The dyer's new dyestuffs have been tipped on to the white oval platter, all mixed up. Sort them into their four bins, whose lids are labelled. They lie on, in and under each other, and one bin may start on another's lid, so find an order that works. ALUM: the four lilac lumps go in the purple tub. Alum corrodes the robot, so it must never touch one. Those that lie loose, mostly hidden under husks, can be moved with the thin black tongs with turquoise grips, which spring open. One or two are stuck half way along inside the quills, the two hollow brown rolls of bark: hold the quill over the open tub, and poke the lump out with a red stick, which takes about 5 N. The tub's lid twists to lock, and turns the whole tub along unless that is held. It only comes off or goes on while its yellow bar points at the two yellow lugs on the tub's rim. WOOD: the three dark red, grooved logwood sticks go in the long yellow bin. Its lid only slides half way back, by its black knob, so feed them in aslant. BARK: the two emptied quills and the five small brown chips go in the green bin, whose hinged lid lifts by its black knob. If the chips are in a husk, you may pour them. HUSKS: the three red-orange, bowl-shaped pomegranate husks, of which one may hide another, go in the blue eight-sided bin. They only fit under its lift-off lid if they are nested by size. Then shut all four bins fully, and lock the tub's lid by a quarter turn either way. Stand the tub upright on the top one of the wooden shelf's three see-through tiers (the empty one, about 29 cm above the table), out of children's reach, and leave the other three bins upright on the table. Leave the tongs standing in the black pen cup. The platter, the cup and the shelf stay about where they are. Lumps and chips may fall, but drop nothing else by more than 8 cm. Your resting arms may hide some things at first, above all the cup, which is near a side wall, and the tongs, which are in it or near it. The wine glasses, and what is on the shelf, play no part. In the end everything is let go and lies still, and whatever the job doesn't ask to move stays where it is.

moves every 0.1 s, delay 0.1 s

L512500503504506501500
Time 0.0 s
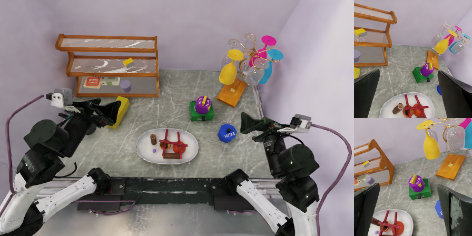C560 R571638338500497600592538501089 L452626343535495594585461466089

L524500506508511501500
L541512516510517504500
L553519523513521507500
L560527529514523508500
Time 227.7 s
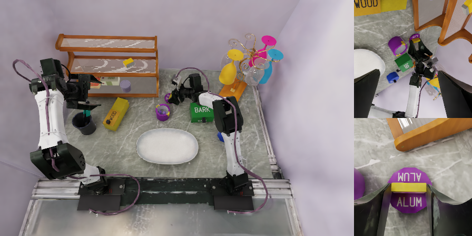C560 R500737417416541535539501592050 L423675383528579554515440579089

R506429462496484500490 L555493523558556524500
R508406455498481502490 L555494523562554524500
R509389451502478504490 L554500523566552525500
R511385445503476505490 L554503523569550525500
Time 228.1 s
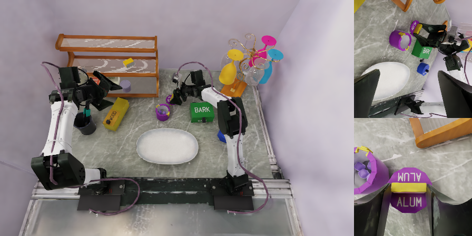C560 R503721407413546521527507596050 L445677385551556565560423519089

R512394434502473505490 L554515523571547524500
R514408423499471505490 L554523523571545522500
R514428417498469505490 L552531520571540519500
R514442415498467505490 L550536518571537517500
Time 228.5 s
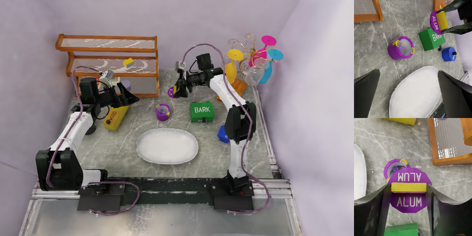C560 R506696396410543505507502600050 L462687386570535562567438459089

R510464423501468505490 L546545512567532514500
R505484432502469506490 L545551508566531513500
R501504451497478504490 L542560503558528510500
R498510470493488502490 L539569498550526509500
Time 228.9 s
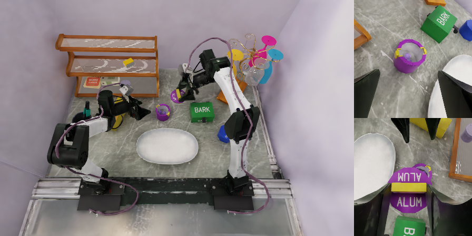C560 R510685380411542483480496598050 L476707386584519550553473420089

R497502483494495502490 L525553501533517506500
R499494489497499501490 L510530506519508503500
R499493490497499501490 L501499509515503500500
R499493490497499501490 L499489510513501499500
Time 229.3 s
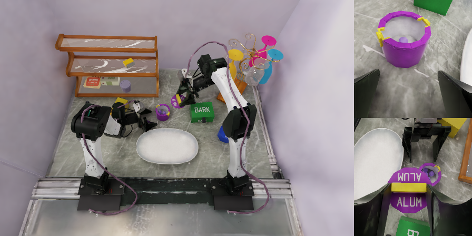C560 R511689377412543478474498597050 L484729383591516539540494409089

R499492490497499502490 L499492507509501499500
R499492490497499502490 L499496505507501500500
R499492490497499502490 L499497504505501500500
R498492490498499502490 L499498504505501500500
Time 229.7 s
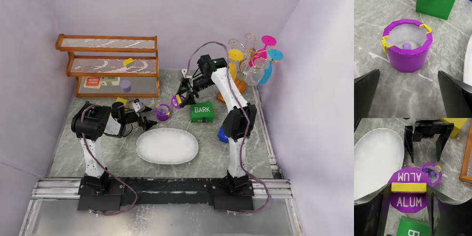C560 R511689377413543477474499597050 L484727384591514540540497409089

R498492492 L499498503504501499500
R498492493 L499499502503501499500
R498491495 L499498501
R498492496 L500498501
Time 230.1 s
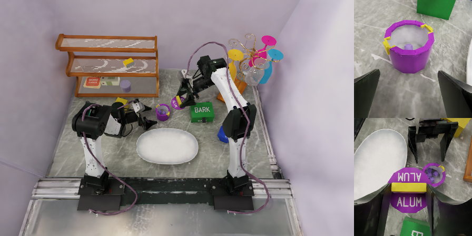C560 R511688375413542476474501597050 L484727385591512539540500408089

R499494498
R499497499
hold
R500502501
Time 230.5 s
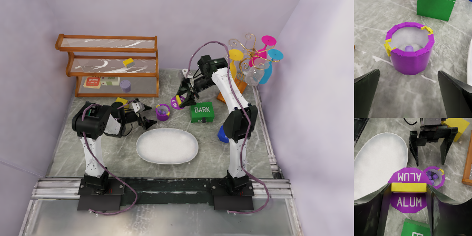C560 R511686374412541476474500596050 L484727385591511539539501408089

R500502502
R500502502
R500501502
R500501502
R500501502
R500501502
R500501502
R500501502 L506502506500498501500
R500501502 L513504513501496501500
L524507518502495501500
L532512518501495501500
R500501502 L531512514500497500500
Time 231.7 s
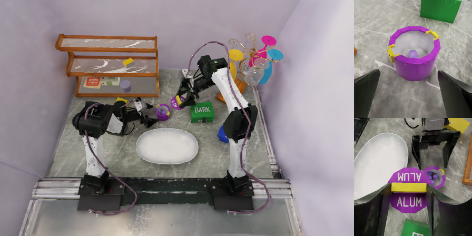C560 R511686374412541476473500596050 L488728388591511540540503408089

L524508512500497499500
R500502501 L516505510500497499500
R500502501 L511504508
R500502501 L506502503500498500500
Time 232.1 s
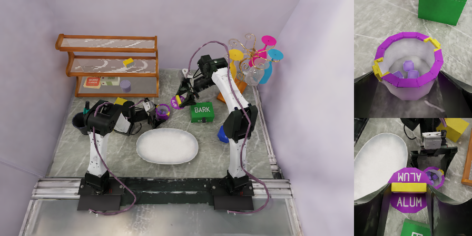C560 R510686375412541476473499596050 L496732391591512540540503408089

R500502501 L501500499500500500500
R500502501 L500499498
R500502501 L500499498
R500502501 L501499498
R500502500 L501499498
R500502500 L501499498
R500502500 L501499498
R500502500 L501499498
R500502500 L501499498
R500502500 L501499498
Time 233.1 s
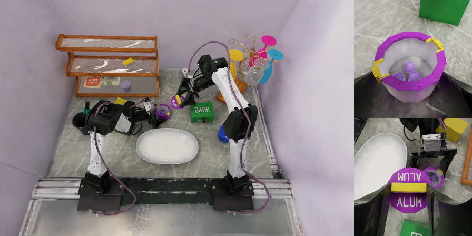C560 R510686375412541476473499596050 L496732391591512540540503408089

R500502500 L501499498
L500499498
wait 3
L501498500
L500497500
L500497500
R505511497504499502490 L500497501500500500460
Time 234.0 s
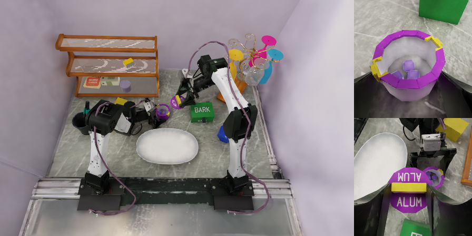C560 R510686375412541476473499596050 L496733390591513540540502408089

R508522494509499504490 L501497501500500500460
R513528486507499504490 L501497501500500500460
R514516483508500505490 L500498501500500500460
R510496490510501505490 L500499500499500500460
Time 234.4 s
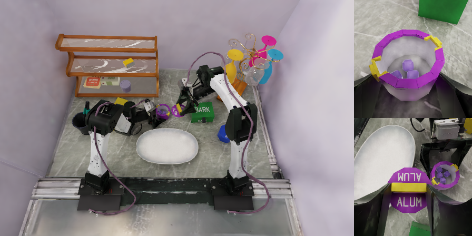C560 R512699370413541473472505596050 L496733390591513540540502408078

R506488494508501504490 L500500499498500501460
R501485497505500503490 L501492492495503502490
R500487497501500501490 L502484485493506502490
R501488496 L507469470496522501490
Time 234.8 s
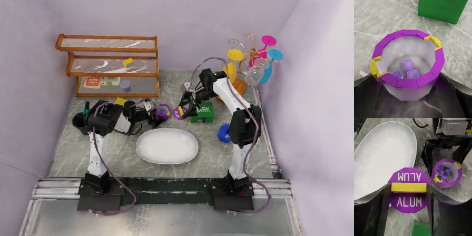C560 R514700368412541475473501596050 L496732390591515539540499408078

R501488497 L511460457499537499490
R502489497 L515460448500546497490
R502490497 L516461446500549495490
R502490497 L516466454500542495490
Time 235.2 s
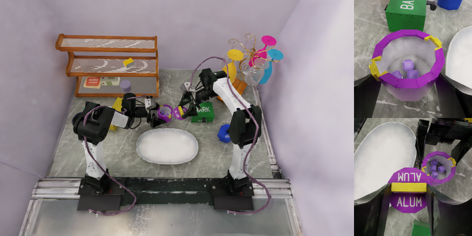C560 R514699368412541475473501596050 L499719379598514511511500401078

R501491497 L516470460500535496490
R501491498 L511484476499521498490
R500492498 L505496490499510500490
R500493499 L499504496497504500490
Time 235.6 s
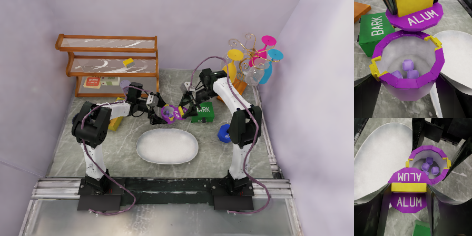C560 R514699367412541474473502596050 L503710372598513483482504402078

R500494499 L498503499498502500490
R500496500 L499501501
L499500502
L499499503
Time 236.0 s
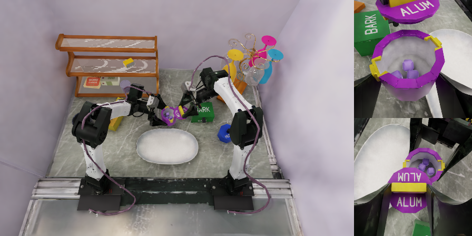C560 R514697367412541475473501596050 L503711370597514481481503402078

L499499503
L499499503
L499502501
L499504499497501499490
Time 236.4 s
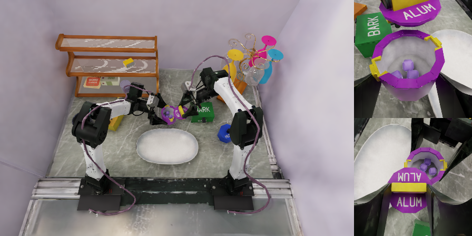C560 R514697367412541475473500596050 L503709371597514481481504402078

L500505498497501499490
L500503498
hold
hold
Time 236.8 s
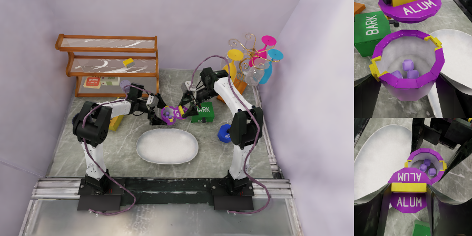C560 R514697367412540475473500596050 L503710371597512480479503402078

hold
hold
hold
hold
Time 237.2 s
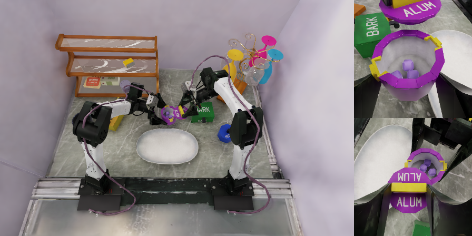C560 R514696367412540475473500596050 L503710371597512480479503402078

hold
L500502499
R494501504 L500502499
R488501507501502500490 L500502499
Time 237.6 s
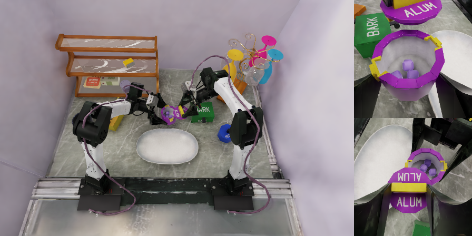C560 R514696367412540475473500596050 L503710371597512480480503402078

R478500510 L500502499
R470502511500503499490 L500502499
R466502509
R465503510500502499490
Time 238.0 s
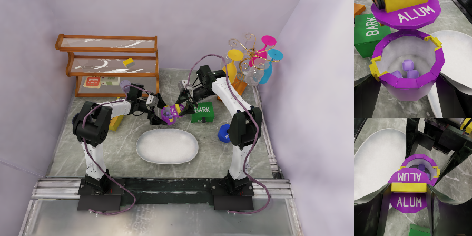C560 R509695369412540476473499596050 L503710371597512480480503402078

R473510510
R479517509500502498490
R487523507498502497490
R492527504496502496490
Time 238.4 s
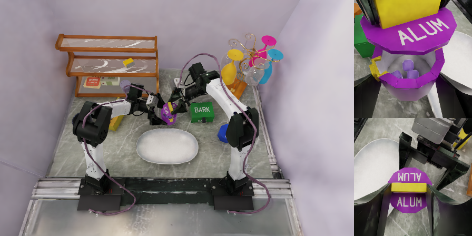C560 R501694370411538477473496596050 L503710371597512480480502402078

R496524503496501496490
R499518503497501496490
R499515502498501497490
R500513502499501497490
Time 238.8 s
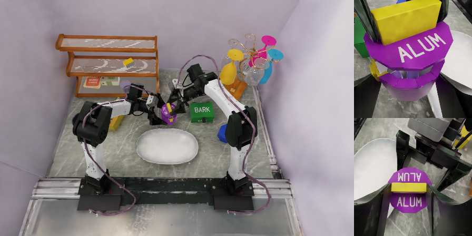C560 R500696370411538476474498596050 L503710371597512480480502402078

R500513502499501497490
R500513502499501497490
R500513502499501497490
R500513502499501497490
R500512502499501497490
R500510502499501497490
R500508502499501497490
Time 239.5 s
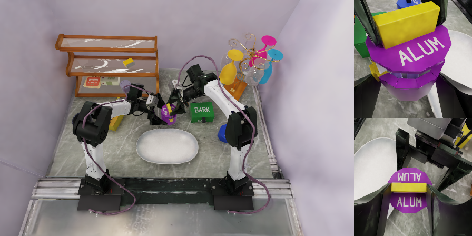C560 R500697370411538476474499596050 L503710371597512480480502402078

R500507501
R500504500
hold
hold
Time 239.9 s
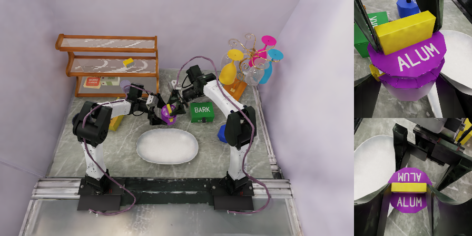C560 R500699370412540477475500597050 L503710371597512480480502402078

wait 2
R499500500
R499501501
R498504501
R497507501
R497508500
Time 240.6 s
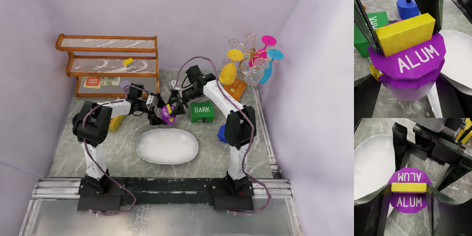C560 R500700370412541477475500597050 L503710371597512480480502402078

R497508500
R499504500
R500500500
hold
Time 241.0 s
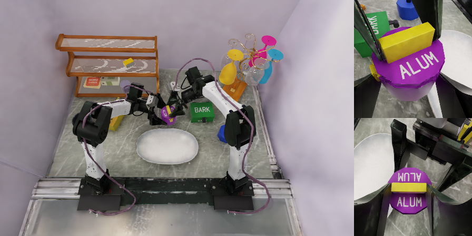C560 R499702370412541477475501597050 L503710371597512480480502402078

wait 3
R500501501
R499503501501499501490
R499505501
R499508501
R500506501
R500503500
L500498500
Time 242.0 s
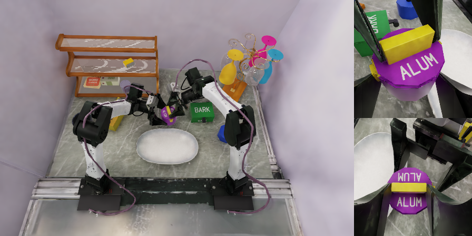C560 R499703370412541477475501597050 L503711371597512480480502402078

L500498500
L500498500
L500498500
L500498500
L500498500
L500498500
L500497500
L500497500
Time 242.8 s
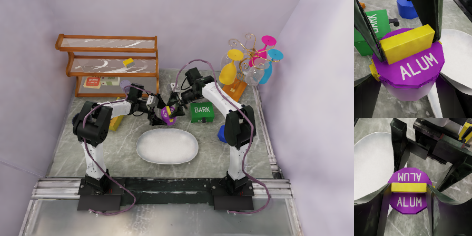C560 R499703370412541477474500597050 L503711371597513480480502402078

L500497500
L500497500
L500497500
L500497500
R495496514501514501490 L503487512503486497490
R489491529504528502490 L505476523506472495490
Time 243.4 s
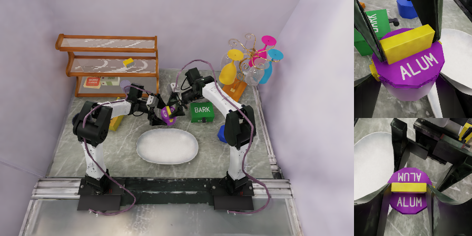C560 R499704370411540477475500597050 L503712371597513482481501402078

R490486528504539503490 L504476523505461494490
R492472530506546504490 L502466527507454493490
R496468528507549504490 L499464526507451492490
R498471527506550504490 L495468526506450492490
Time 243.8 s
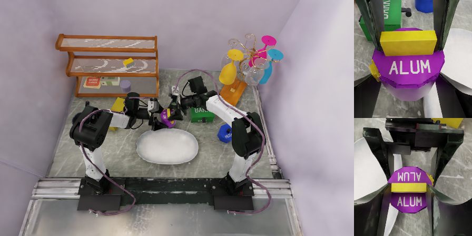C560 R498708370409541500501504600050 L503716371598516507507499400078

R500476524505548504490 L494473524504452493490
R502479521504546505490 L492477520503453493490
R501481515505533504490 L496479515504465494490
R500483510505522502490 L500481511505477495490
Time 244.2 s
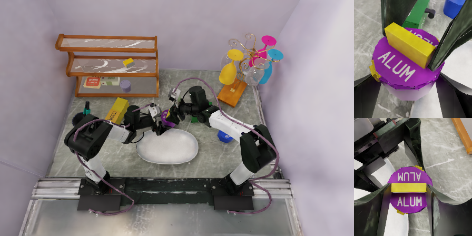C560 R497708369417544534540504592050 L504716370588519543544499410078

R500481512506514503490 L499479514506485495490
R499479511506510503490 L499478513506489494490
R499479510506508504490 L499478512506491494490
R499479509506507503490 L499477511507492494490
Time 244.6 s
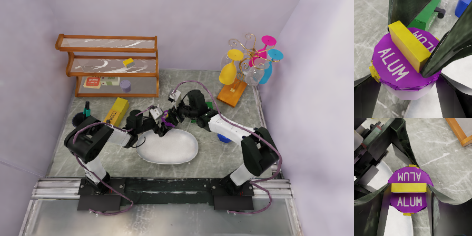C560 R497709370420545539546503589050 L504717371585520549550499413078

R499479508506506504490 L499477511507493494490
R499478508506506504490 L499477511507493494490
R498480507505505504490 L499478510506494494490
R499483506504503503490 L499482508505495495490
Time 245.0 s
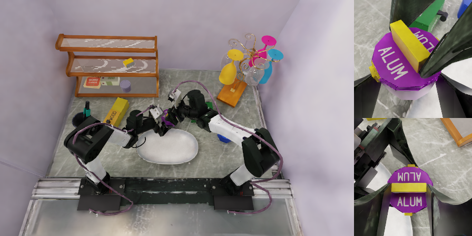C560 R497707371421544543548501587050 L504715372584518552553500415078

R498489504502502503490 L499487506504497496490
R499493503 L499491504502498497490
R499496502 L499494503
R499498500 L500496501
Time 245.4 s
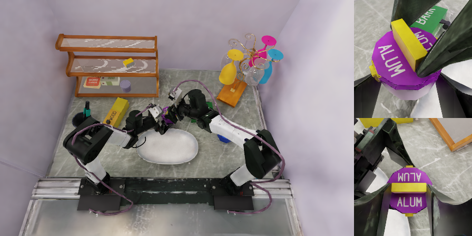C560 R497704373421540547551499586050 L504712373582514555555501417078

L500497501
L500498500
L500498501
L500498500
L501498500
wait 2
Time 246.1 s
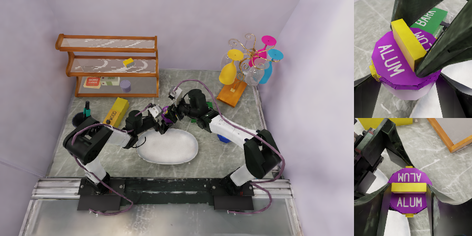C560 R497704373421540547551499586050 L504712374582513555556500417078

hold
hold
R500501499499499500514
R500501499499499500512
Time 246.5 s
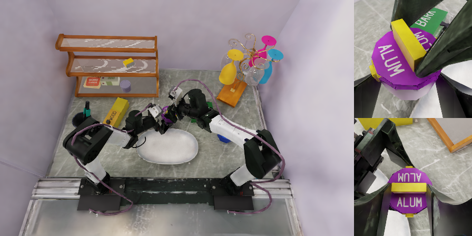C560 R497704373421540547551499586050 L504712374582513555556500417078

R501502498499499499512
R502504499 L500503499
R509501494499499497500 L500504499
R515497489497498496500 L500504499
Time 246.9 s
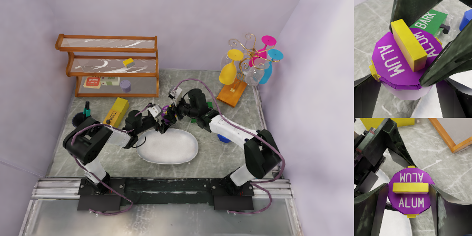C560 R496703373420540546550501586061 L504710374582512556556501417078

R522485486498498497500 L500506499
R526474486501498498500 L499507499498500502490
R520473492504498500500 L487506507495495503490
R513477498506499500500 L476505513493490505490
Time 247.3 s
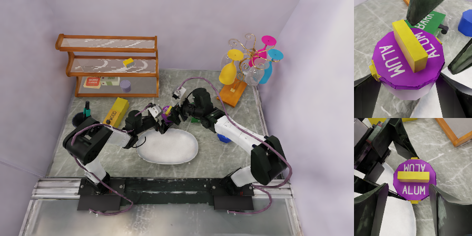C560 R502696368420541544550504586061 L505710373583511555555501416078

R506492501504499499500 L460493524491483505490
R503505502502500497500 L447482533490477504490
R501508504502500497500 L440474537490474504490
R500508505503500497500 L438471538490473503490
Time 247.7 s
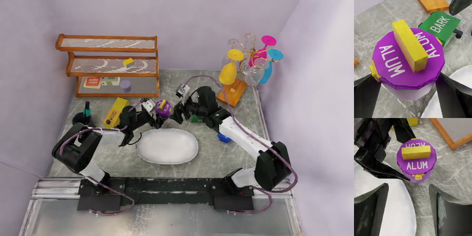C560 R503693367420539545550504587061 L495703380575512565566501425078

R500507506503500497500 L437474536489473503490
R501507506503501497500 L437479534487474503490
R501507507503501497500 L436481533486474502490
R501507507503501497500 L436479533487474502490
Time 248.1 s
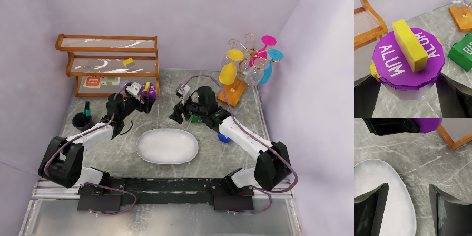C560 R503693367420539545550504587061 L477686393557511582582501443078

R501507507503501497500 L437479533487474502490
R501507507503501497500 L437480533487474501490
R501505506503501498500 L437483533486473501490
R501502504503500499500 L437488535485473501490
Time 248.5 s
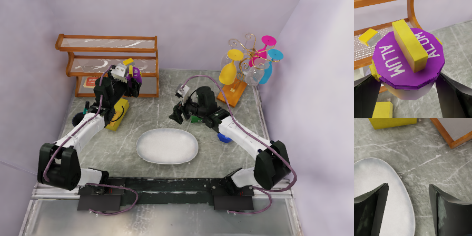C560 R503695368421541545550503586061 L459671405536513592593501464078

R501500503 L437491536485473500490
L437493536484473500490
L439490533487475499490
R500502498 L443485531489476499490
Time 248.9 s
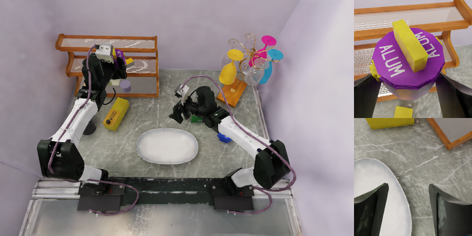C560 R503695369421540546550500587061 L440656419511516598599500489078

R500503498 L464489523493485500490
R500503498 L483494517496493500490
R501503498 L495509509495497500490
R500502498 L497517507493498500490
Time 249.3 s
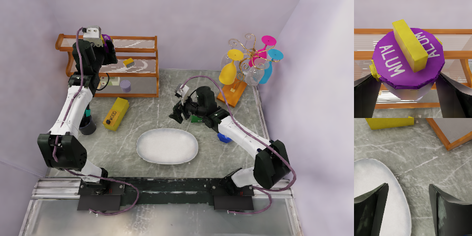C560 R503695369421540546550500587061 L432647424501513599600500499078

R500502499 L497519506493498500490
L497519506493498500490
L497518506494498500490
L497517506494498500490
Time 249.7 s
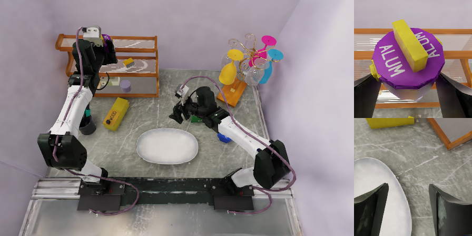C560 R503695369421540546550500587061 L432647424501514599600500499078

L497516505494498500490
L497511503496498500490
L498504501
L499498500
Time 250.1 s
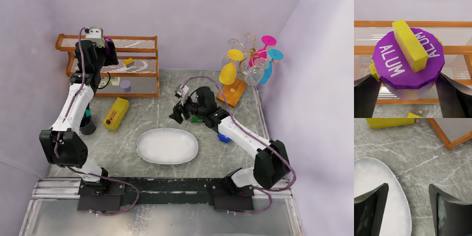C560 R503695369421540546550500587061 L432653426500521598600500500078

L500496500
L500496500
L501497500
L501497500
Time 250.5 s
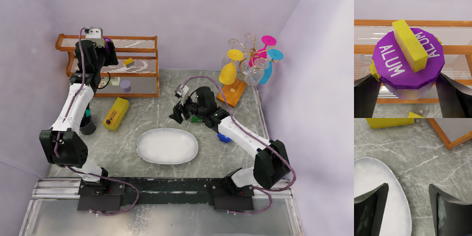C560 R503695369421540546550500587061 L431652426499520598600500501078

L501497500
L500497500
L500497500
L500497500
L500497500
L500493508503500500490
L499490516506499500490
L498490531508499501490
L497496543508498502490
L497505550506498502490
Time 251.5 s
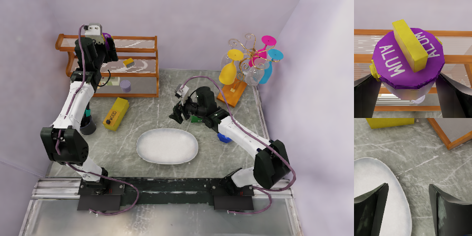C560 R503695369421540546550500587061 L431649430499514599600500501078

L497511552505498502490
L498513546503499502490
L498511541
L499512531499500502490
